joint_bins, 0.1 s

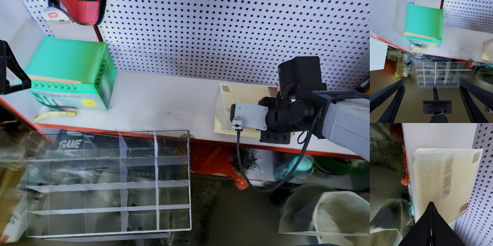R joints 1 83 47 -29 -1 -82, 327 -221 83, 44 3 -90, 89 -12 43, 0. L joints 13 78 98 -83 6 10, 279 275 312, 45 0 -89, 1 -100 1, 98. Camera 56 -3 550, 51 -4 -86, -5 -100 2

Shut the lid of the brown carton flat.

128 121 133 115 126 128 36 128 128 128 128 128 128 255
